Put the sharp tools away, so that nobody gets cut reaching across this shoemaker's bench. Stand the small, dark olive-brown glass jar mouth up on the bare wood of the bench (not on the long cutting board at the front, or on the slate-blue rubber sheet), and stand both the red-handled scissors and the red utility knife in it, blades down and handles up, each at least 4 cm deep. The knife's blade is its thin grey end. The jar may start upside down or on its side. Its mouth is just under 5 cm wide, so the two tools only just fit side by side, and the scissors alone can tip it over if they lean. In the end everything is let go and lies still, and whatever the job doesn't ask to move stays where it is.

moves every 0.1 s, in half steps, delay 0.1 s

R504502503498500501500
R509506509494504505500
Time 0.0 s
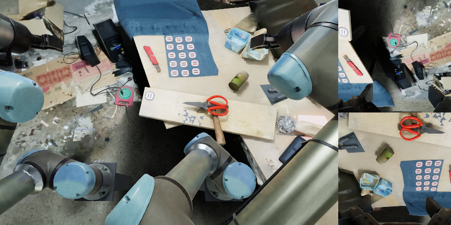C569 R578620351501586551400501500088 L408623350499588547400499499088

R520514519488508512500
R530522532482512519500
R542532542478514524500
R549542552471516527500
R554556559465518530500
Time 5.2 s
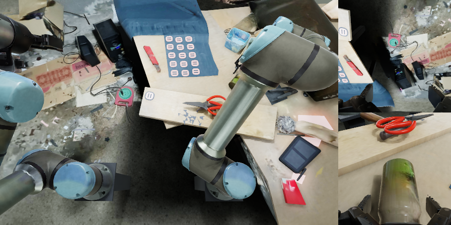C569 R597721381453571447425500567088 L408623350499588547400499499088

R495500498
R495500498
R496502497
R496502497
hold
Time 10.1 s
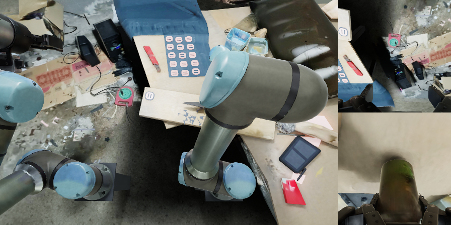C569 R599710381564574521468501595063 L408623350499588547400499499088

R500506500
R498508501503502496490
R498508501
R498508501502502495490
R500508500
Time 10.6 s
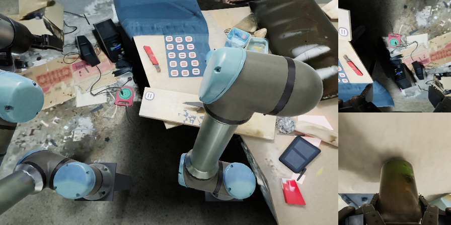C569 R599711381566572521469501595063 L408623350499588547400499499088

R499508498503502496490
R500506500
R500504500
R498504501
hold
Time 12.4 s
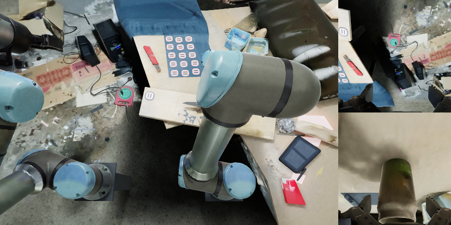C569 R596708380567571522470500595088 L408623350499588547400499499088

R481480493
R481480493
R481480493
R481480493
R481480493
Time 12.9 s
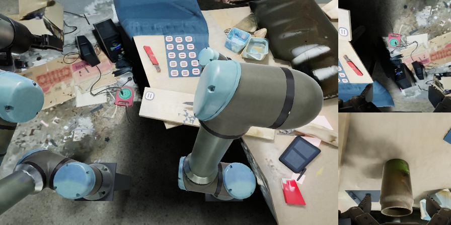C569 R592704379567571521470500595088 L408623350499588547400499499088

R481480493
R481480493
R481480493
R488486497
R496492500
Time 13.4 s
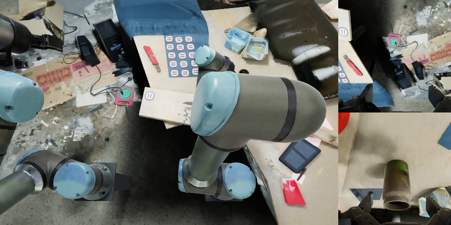C569 R588700377567571521470500595088 L408623350499588547400499499088

hold
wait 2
R498498505498498501500
R491502519494494501500
R479506541490488502500
R465512563485482505500
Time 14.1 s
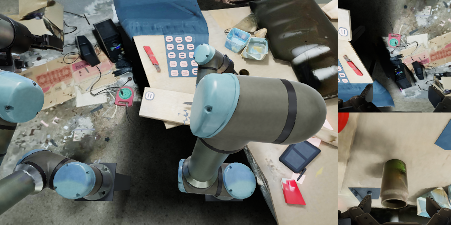C569 R585700382566572522465504594088 L408623350499588547400499499088

R453516579479476508500
R442518593473470508500
R429520604469466510500
R417522611468462511500
R403522614466458512500
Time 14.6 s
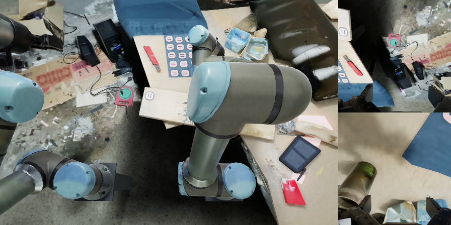C569 R572703402556580520445518581088 L408623350499588547400499499088

R391522613464454512500
R378522608460452514500
R369522599460450514500
R361520589461448516500
R357516576461448516500
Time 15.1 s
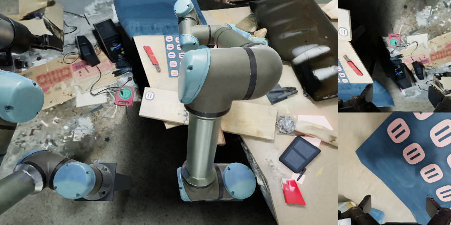C569 R541707429538592512414530542088 L408623350499588547400499499088

R353514562462448518500
R349514546462448518500
R350512533464450517500
R355508519466452516500
R361506505468454517500
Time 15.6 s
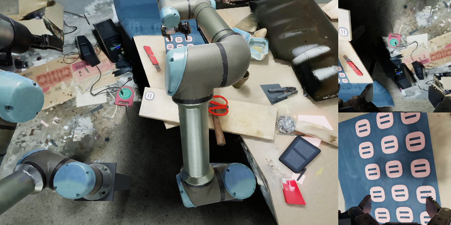C569 R510708438524597498403524500088 L408623350499588547400499499088

R370504495471458518500
R379504486473460517500
R391502480474464515500
R405502476477468513500
R420502476481474511500
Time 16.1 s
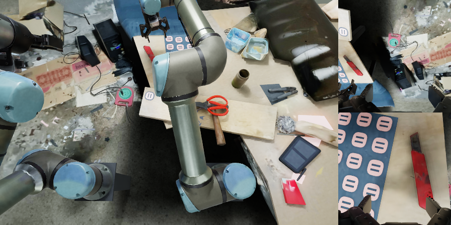C569 R484708435515597483406508467088 L408623350499588547400499499088

R436502477485480511500
R454502482488486508500
R472504487494492505500
R487506495
R496506497
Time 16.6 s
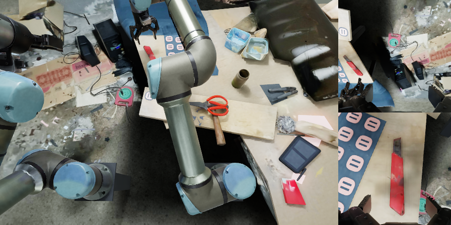C569 R474708431511597477410500457088 L408623350499588547400499499088

hold
hold
hold
hold
R500512500499500498463
R500520500499500498463
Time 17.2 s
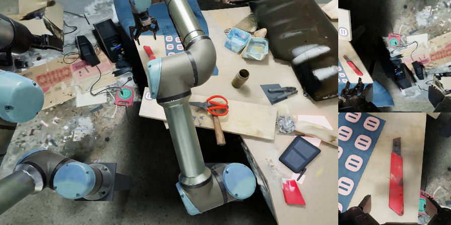C569 R474708431511597477410500456087 L408623350499588547400499499088

R499530503500500500463
R499530503500500500477
R501532502500500500492
R503530501
R503520501
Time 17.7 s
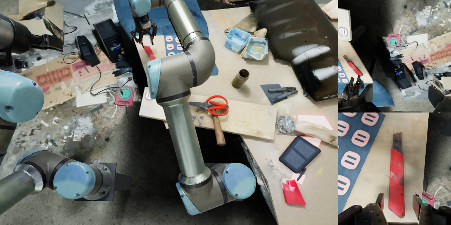C569 R474714432511597477410500456050 L408623350499588547400499499088

R503518501
R502520499
R502522499
R503520496
R503520496
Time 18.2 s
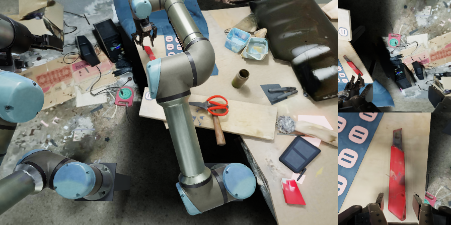C569 R474718432511597477410500456050 L408623350499588547400499499088

R505518496
R502510499
R504510498
R502506499
R503508496
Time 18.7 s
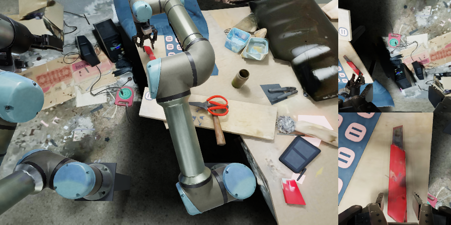C569 R474722431511597477410500456050 L408623350499588547400499499088

R502506499
R502504499
R503504501
R502506499
R503502501
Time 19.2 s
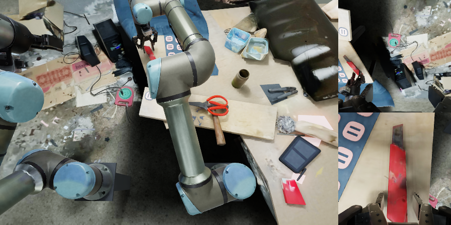C569 R474723431511597477410500456050 L408623350499588547400499499088

R502504499
R502504499
R502504499
hold
R502502499
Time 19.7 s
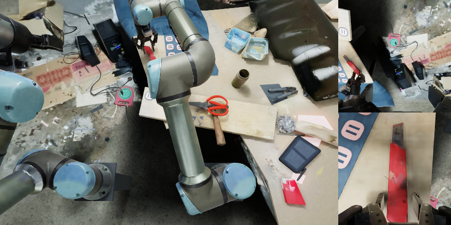C569 R475724430511597477410500456050 L408623350499588547400499499088

R502502499
R502504499
hold
R503502501
hold
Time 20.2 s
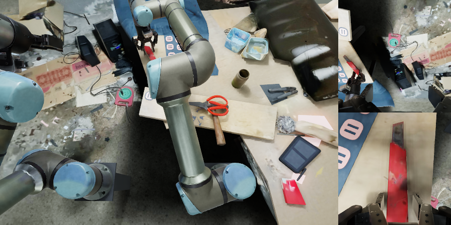C569 R475725430511597477410500456050 L408623350499588547400499499088

hold
hold
hold
hold
R500498500500502500460
R500498500500502500460
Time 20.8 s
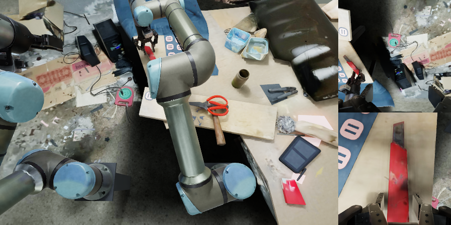C569 R475725430511597477410500457043 L408623350499588547400499499088

R500500500500500500460
R500500500500500500465
R500500500500500500466
R499500498500500500466
R499500498500500500466
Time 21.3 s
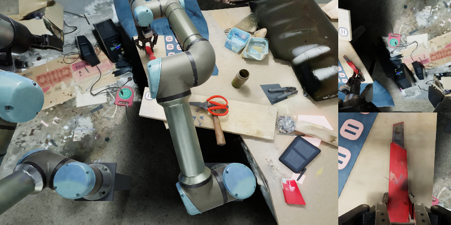C569 R475725430511597477410500457034 L408623350499588547400499499088

hold
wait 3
R498488501
R498478501
R498470501
R500470500
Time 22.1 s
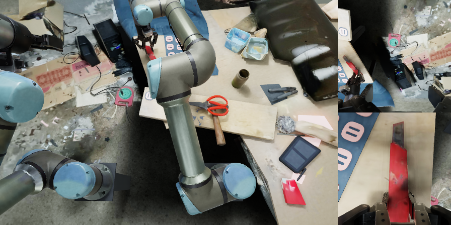C569 R475723430512597477410500457034 L408623350499588547400499499088

R500470500
R499470503
R499470503
R499470503500504500490
R500470500500518500490
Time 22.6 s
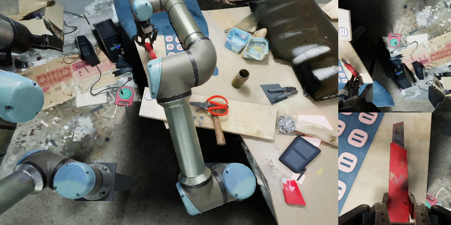C569 R475717430512597476410500457034 L408623350499588547400499499088

R498468501500534500490
R500470500500542500490
R499470503501542502490
R501480502501526502490
R501490502500512500490
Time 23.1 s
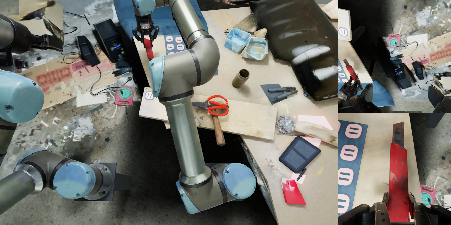C569 R475710430504597475401500484034 L408623350499588547400499499088

hold
hold
R499506498
R499506498
hold
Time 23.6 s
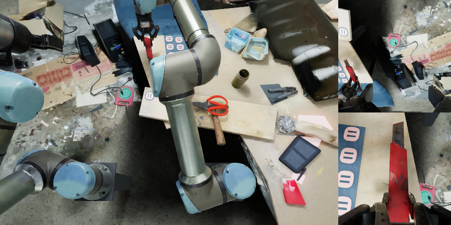C569 R475710430504597474401500484034 L408623350499588547400499499088

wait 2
R506500504
R525492510505504497490
R554482521512510492490
R587466530519518489490
R616452536525524486490
R641442533530530484490
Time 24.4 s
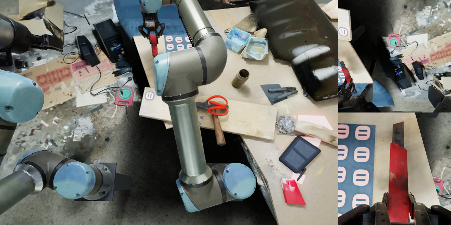C569 R489706434508598483400508494034 L408623350499588547400499499088

R663434528535534479490
R679426515538538478490
R694420500540544477490
R703416480543548478490
R707414461544550475490
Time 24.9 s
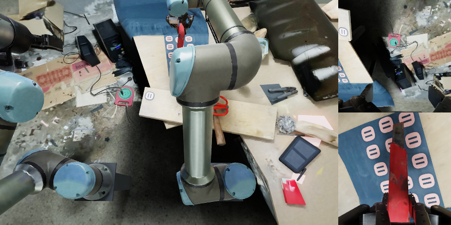C569 R535689436527596510409522535034 L408623350499588547400499499088

R705414437545550474490
R699414416545552474490
R687418395546552476490
R671424380544550477490
R654432371543548478490
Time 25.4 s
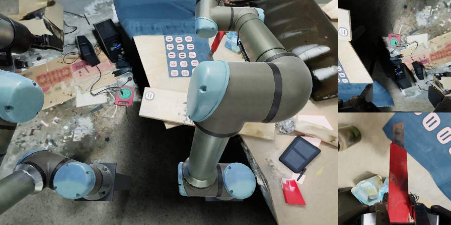C569 R575672417550583525433519572034 L408623350499588547400499499088

R634440367539546480490
R612450371535542481490
R589458379531534486490
R567468398525528488490
R547476421518522492490
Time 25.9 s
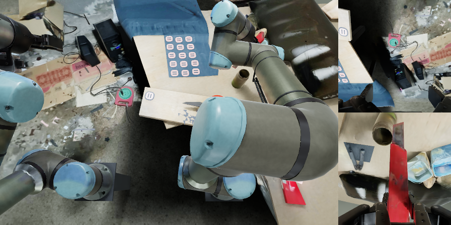C569 R600662387570567527462503592034 L408623350499588547400499499088

R528486452512514492490
R512490479505506497490
R505496496
hold
R500496500
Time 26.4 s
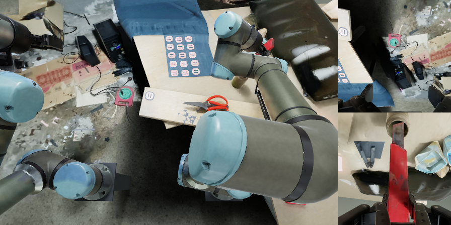C569 R603660382572564526466500594034 L408623350499588547400499499088

R500496500
R500496500
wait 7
R505506502506500484490
R508512503512502470490
R507526501510502469490
R504528500507502477490
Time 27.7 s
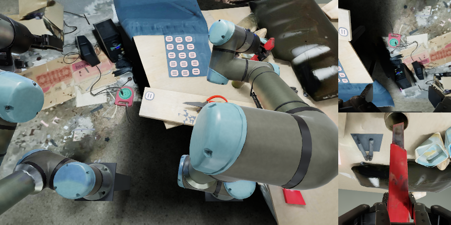C569 R604662383581551529467499594034 L408623350499588547400499499088

R502530499503502488490
R499532498502500490490
R499532498
R497534499
R496532497
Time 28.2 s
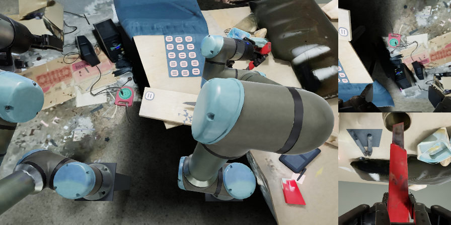C569 R604667383584545529467500594034 L408623350499588547400499499088

R496532497
R496522497
R496520497
R496520497
R498522496
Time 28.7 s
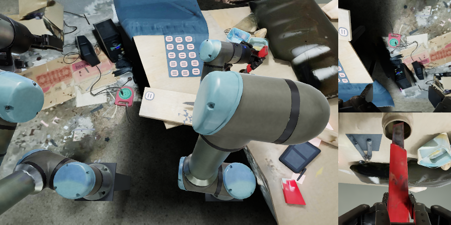C569 R604672383584546529467500594034 L408623350499588547400499499088

R499522498499500503490
R499520498
R499520498497500504490
R499518498
R499518498497502504490
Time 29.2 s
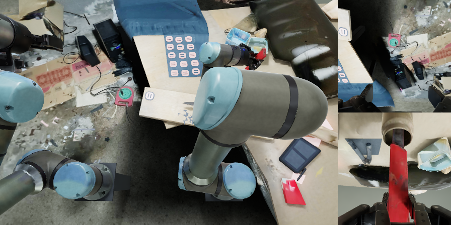C569 R604676382583547529467500594034 L408623350499588547400499499088

R499516498
R499514498
R500512500
R500512500499500503490
R499512498
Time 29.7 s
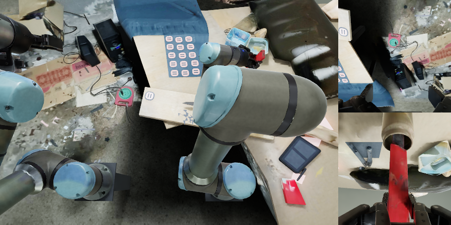C569 R604678383583548528468500595034 L408623350499588547400499499088

R499510498
R499508498
R499510498
R499510498
R499510498
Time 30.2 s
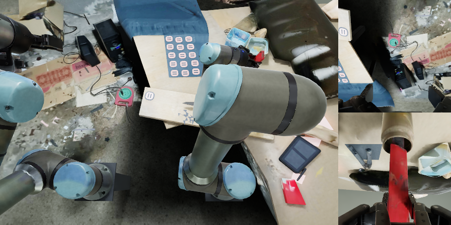C569 R603679383582549528468500595034 L408623350499588547400499499088

R499510498
R499510498499500503490
R499510498
R499510498
R499508498
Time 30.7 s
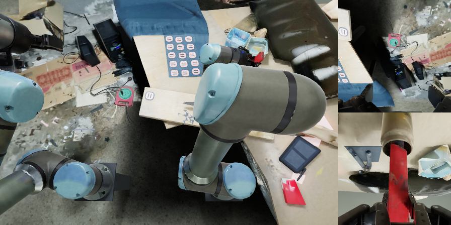C569 R603681383582550528468500595034 L408623350499588547400499499088

R501510497
R501510497
R499508498
R499506498
R499504498
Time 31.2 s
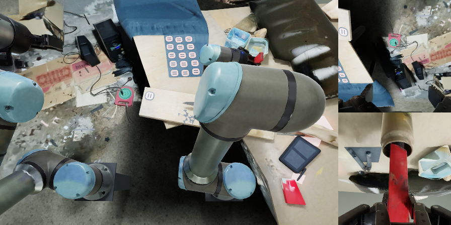C569 R603682382582550528468500595034 L408623350499588547400499499088

R499504498
R499504498
R499504498
R499504498
R499504498
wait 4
R500500500500500500518
R500498500498500501518
